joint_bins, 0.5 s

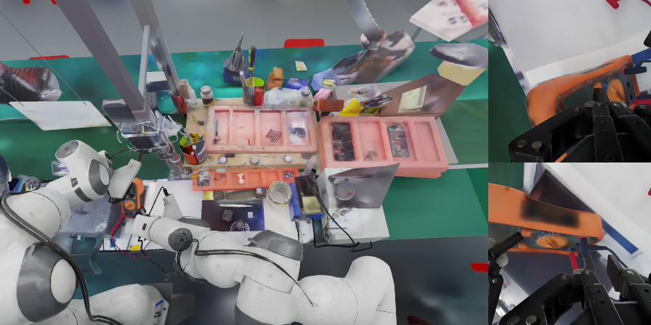R joints -100 -45 164 -108 -12 198 -36, 300 370 84, 32 64 -70, -74 -29 -60, 21. L joints 17 -3 -6 -149 -12 138 -50, 394 409 113, -11 -15 -98, -93 36 5, 0. Camera 75 -38 1141, 40 0 -92, -3 -100 -1

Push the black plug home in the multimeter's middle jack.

111 111 127 162 50 133 192 60 128 128 128 128 128 128 128 0
